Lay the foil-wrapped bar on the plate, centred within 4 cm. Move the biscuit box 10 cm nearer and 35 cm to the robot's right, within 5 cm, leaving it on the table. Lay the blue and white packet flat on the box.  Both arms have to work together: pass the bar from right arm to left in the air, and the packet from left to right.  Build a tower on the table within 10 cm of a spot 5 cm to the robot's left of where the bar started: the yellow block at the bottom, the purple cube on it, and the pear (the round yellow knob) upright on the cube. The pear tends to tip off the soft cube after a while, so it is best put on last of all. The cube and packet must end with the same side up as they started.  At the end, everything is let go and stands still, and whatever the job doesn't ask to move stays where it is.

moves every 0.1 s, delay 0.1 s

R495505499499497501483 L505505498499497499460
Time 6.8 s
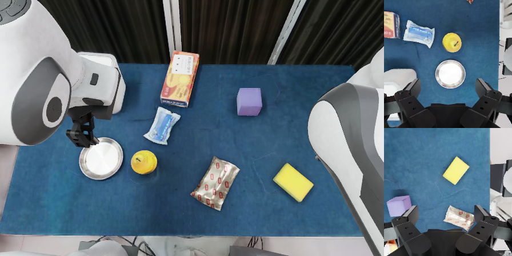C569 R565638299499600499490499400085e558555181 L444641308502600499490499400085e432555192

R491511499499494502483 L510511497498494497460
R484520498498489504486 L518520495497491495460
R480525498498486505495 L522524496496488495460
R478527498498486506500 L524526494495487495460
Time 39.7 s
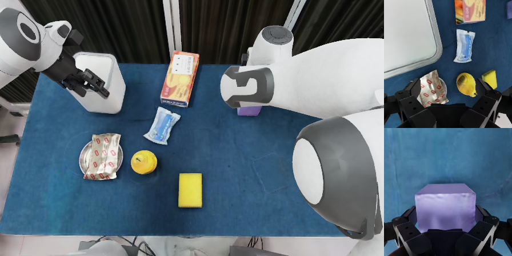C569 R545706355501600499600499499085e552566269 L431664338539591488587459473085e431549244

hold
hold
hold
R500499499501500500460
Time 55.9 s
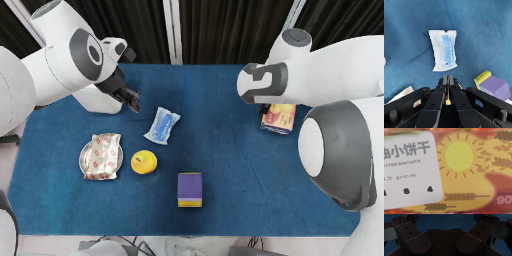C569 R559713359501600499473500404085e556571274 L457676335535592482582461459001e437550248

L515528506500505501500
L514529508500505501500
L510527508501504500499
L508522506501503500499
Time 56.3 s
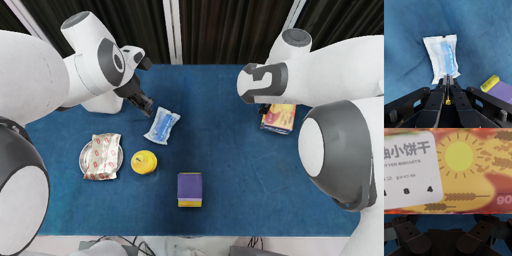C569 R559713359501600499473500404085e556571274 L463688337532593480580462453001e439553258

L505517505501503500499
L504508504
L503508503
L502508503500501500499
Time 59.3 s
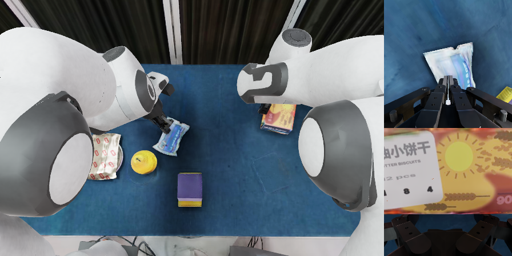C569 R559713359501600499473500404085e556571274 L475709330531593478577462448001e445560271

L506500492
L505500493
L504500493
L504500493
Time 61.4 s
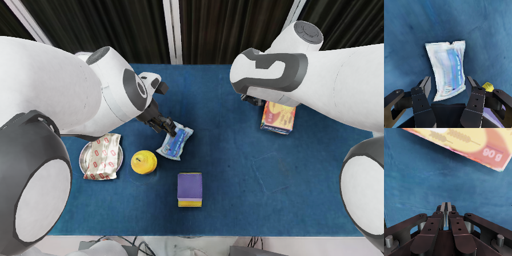C569 R538695353477597506514509401002e560560261 L476700325540589479579454459055e442555263

R472498478506487508500 L496494497498495495500
R471498480507487508500 L497497498498498497500
R473500480508487507499
R472500480508488507499
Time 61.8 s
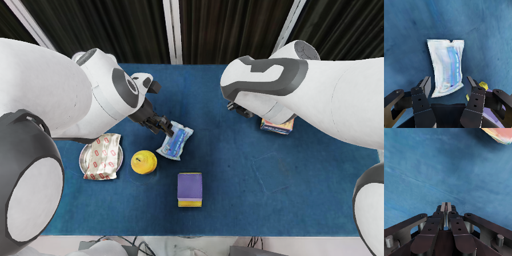C569 R526694344465593509532521408001e560557256 L475699325546586479579450464055e441555262

R471499480508488507499
R472500480508488507499
R472500480509488507499
R472501480510488507499
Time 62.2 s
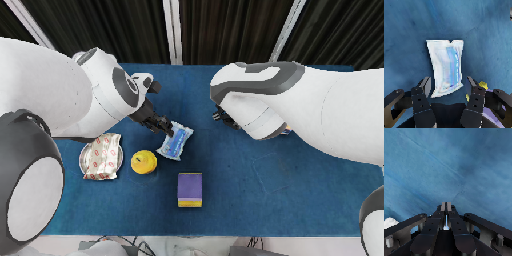C569 R514694335454588512546535419001e559556254 L475699325546586479578449464055e441555262

R472501480510489507499
R472503481510489507499
R472504481510489507499
R484504490506494504499
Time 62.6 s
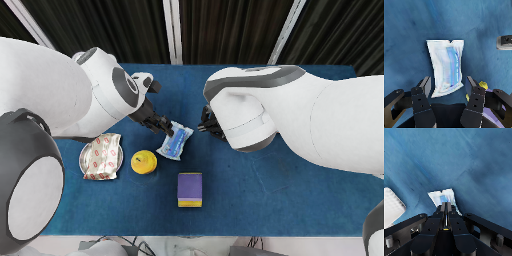C569 R502695326443581515556551435001e559555253 L475699325546586478578449464055e441555262

R487504491506495504499
R484504491507493504499
R480505488507494505499
R490503495504497502499
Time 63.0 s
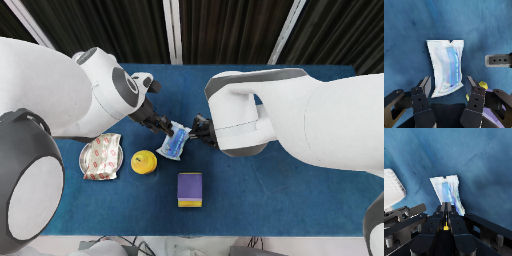C569 R496697321437576517559560446001e559557255 L475699325546586478578449464055e441555262

R492502497503498502499
R491504496503497502499
R490505495503497503499
R492504497503498502499
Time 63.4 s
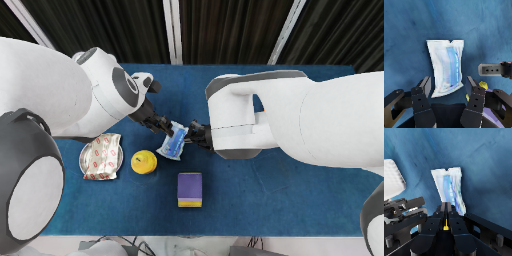C569 R492698318435574517560564452001e559558257 L475699325546586478578449464055e441555262

R493503499503498502499
R493503497503498502499
R493503498502498502499
R494503498502499502499
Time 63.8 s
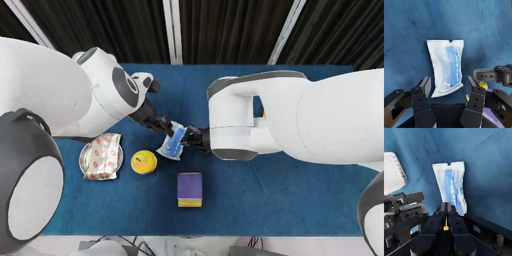C569 R490700317432571518560568457001e559559259 L475699325546586478578449464055e441555262

R496502499
R498501501
R499500502
R498500501
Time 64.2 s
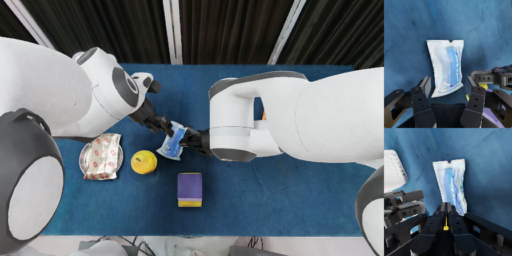C569 R489700316431570519559569458001e559559260 L475699325546586478578449464055e441555262

hold
hold
hold
hold
hold
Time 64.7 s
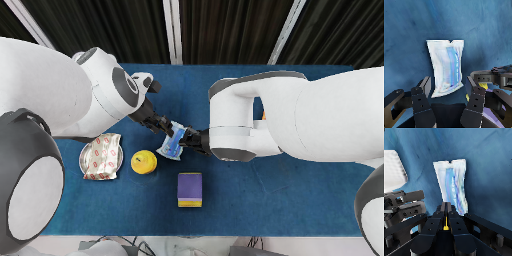C569 R488700316431570518559569458001e560560261 L475699325546586478578449464055e441555263

R499512502501499500499 L501507501
R499525503 L501514502
R499525502 L501517503
R501515502 L502513502
R500503501 L502508500
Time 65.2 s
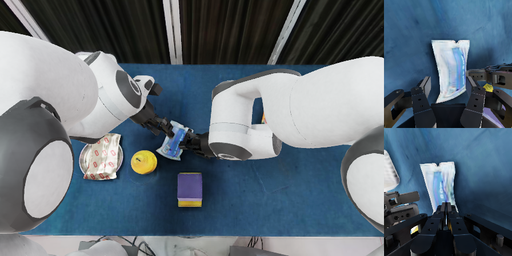C569 R488708317431570518559569459001e561565269 L475704325545586478578449464055e442557267

R500504499 L502507500
R502505499 L502506500
R503506500 L502504500
R502505499 L505501499500500498500
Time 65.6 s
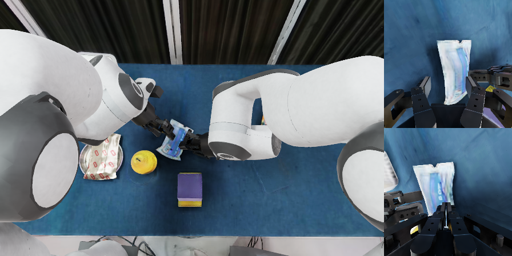C569 R488710317431570519559569459001e560566270 L475707325545586478578449464055e442558269

R501505499 L508501497499500497500
R501504499 L511500495497500493500
R501504499 L512498495496500490500
R501504499 L511497496495500487500
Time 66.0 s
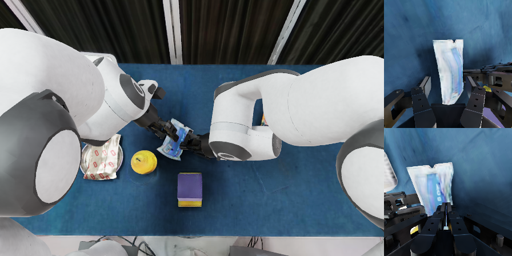C569 R489710317431570519559570459001e561567270 L479707323551582475575443466055e442559270

R502504499 L511496497495500487500
R504503498 L510495497496500490500
R506503497 L508493498498500494500
R509502495 L509491497
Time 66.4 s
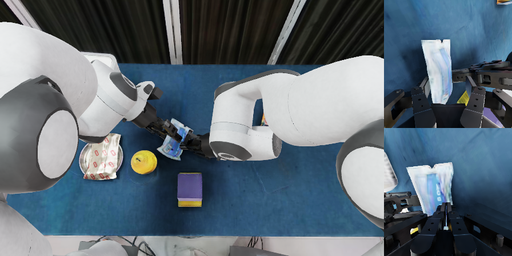C569 R489710317431570519559570459001e561566270 L482705322563572469565430470055e440562274

R509501494 L508492497
R508500494 L507493496
R506499496 L505495497
R507498497 L504495498
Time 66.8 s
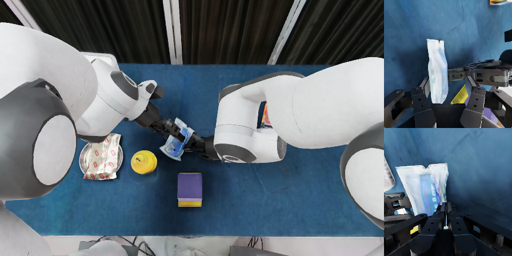C569 R492711315431570519559569459001e561566269 L485703321564571469564429470055e440561273

R507497497 L503495498
R504497497 L502496498
R501498498 L502497499
L501499499
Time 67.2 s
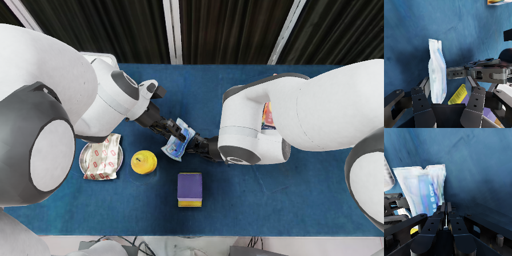C569 R494710315431570519559569459001e562565268 L485702320564571469564429470055e440560271

hold
hold
hold
hold
L500499500500499500460
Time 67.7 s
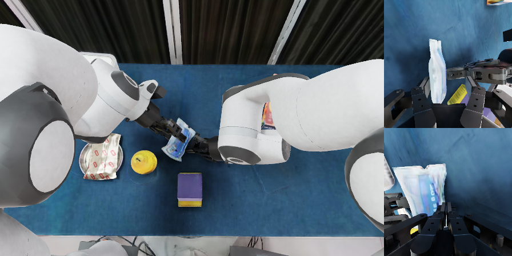C569 R494710314431570518559569459001e562565268 L486701320564570469564429470055e440560271

L500499500500499500460
L500498500500500500460
L501498500500500500460
L500498500500500500467
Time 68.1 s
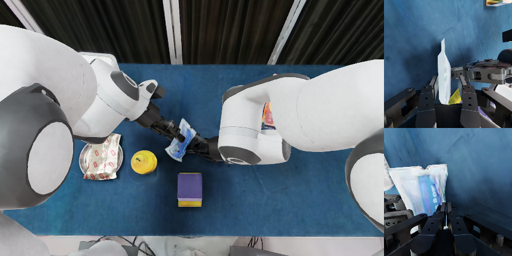C569 R494710314431570518559569459001e562564267 L486701320564570470564429470028e440559271

L500499500500500500477
L500499500500500500486
L501498499500500500488
L500499499500500500488
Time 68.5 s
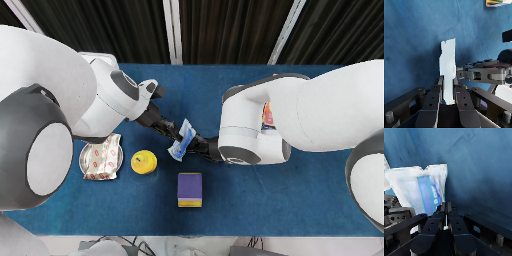C569 R494710314431570519559569459001e562564267 L486701320564571470564429470012e440559270

L500499499500500500488
hold
hold
R504494499500500501540 L498493501
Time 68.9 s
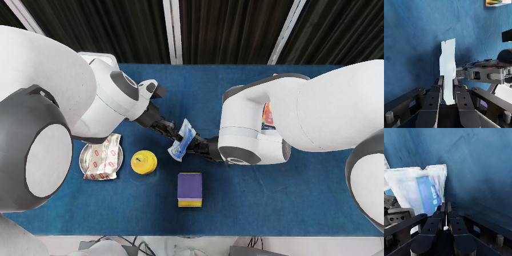C569 R494710314431570518559569459001e562564267 L486700320564571470564429470012e440559270

R508487498500500501540 L495486503
R514475496501500501540 L497473501498498495490
R517469494501500501540 L499467498497496490490
R520468492503498505540 L506473494496495486490
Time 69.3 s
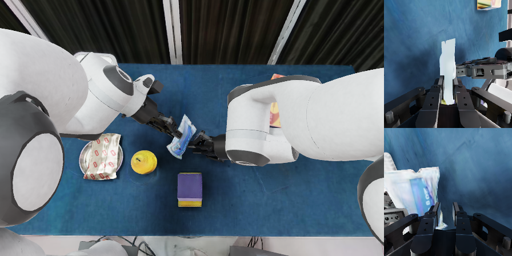C569 R498703314430569519558571460025e562559260 L486692321568567470561426473012e439557266

R522471492505496510535 L512482493497494485490
R517482495504497509527 L512492494498496489490
R518486496505497511518 L512491495497496489490
R515482495507495514510 L515484494495495485490
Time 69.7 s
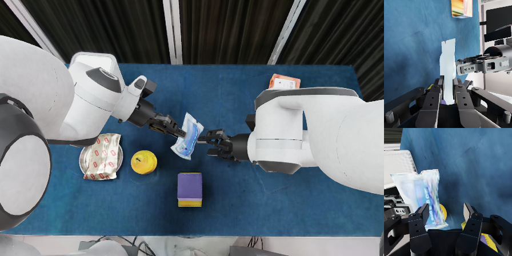C569 R506693311422559520551579466059e562553247 L490684318581551472547414480012e437556264

R524478495509496517500 L517483492495494482490
R526479495509496516500 L516485491495494483490
R520479494509496516500 L518484491495495483490
R520479495510497516500 L518483492494496482490
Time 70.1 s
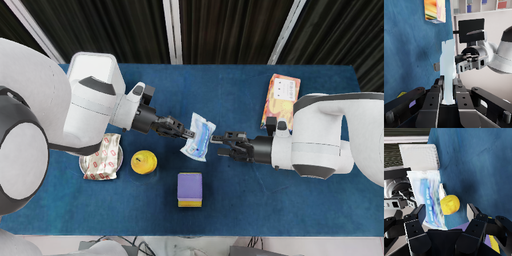C569 R514684309409536520532592480064e569553247 L498676314593526476525404491012e435557267

R523480496510498516500 L517484492494496482490
R522480496510498516500 L516484493494496483490
R512481499509498515500 L509492496497498491490
R502483500509498514500
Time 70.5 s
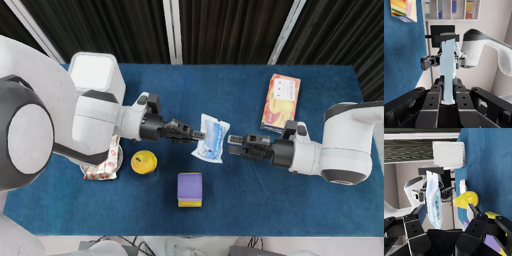C569 R522675307403510521509599494064e579556250 L505669310598501479501400500012e434560272

R497491500505499507500 L498502503
R494498502
R492500503
R488500503
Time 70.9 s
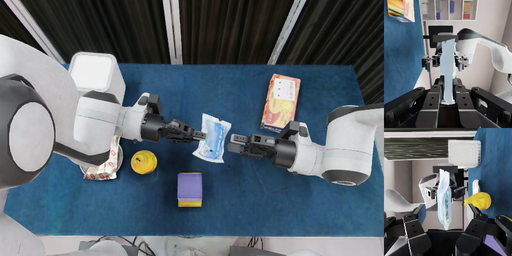C569 R521671308402499520499600500064e584559253 L505669310598500480500400500012e434561273

R491502503
R494501502
R494501502
R492501503
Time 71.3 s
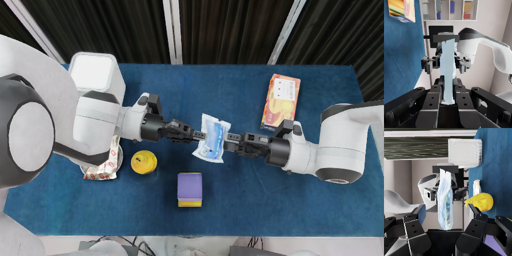C569 R517671308402500520500600500064e582559253 L505669310598500480500400500012e433561273

R493501503
R496501502
hold
hold
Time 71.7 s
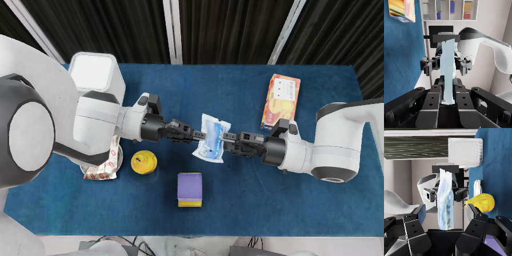C569 R515671309402500520500600499064e581559254 L505669310598500480500400500012e433561273

hold
hold
hold
R500501500501500500460
